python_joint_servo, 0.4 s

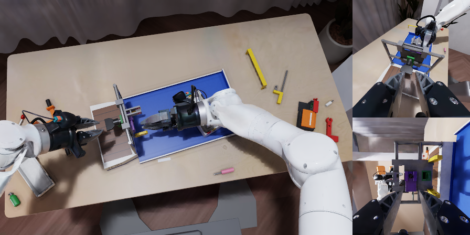R joints -26 -66 -20 -52 132 43 56, 440 67 142, -4 100 -1, 0 -1 -100, 38. L joints 13 -15 5 -96 -58 17 -45, 439 208 184, 27 -68 -68, -90 -43 8, 21. Camera 172 15 999, 31 -4 -95, -14 -99 0
right.servo_j([-0.447, -1.152, -0.343, -0.901, 2.298, 0.751, 0.984])
right.gripper.move(0.038)
left.servo_j([0.224, -0.259, 0.094, -1.682, -1.019, 0.298, -0.779])
left.gripper.move(0.021)

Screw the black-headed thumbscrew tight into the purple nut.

right.gripper.move(0.037)
left.servo_j([0.334, -0.328, 0.117, -1.440, -1.256, 0.172, -0.952])
left.gripper.move(0.019)
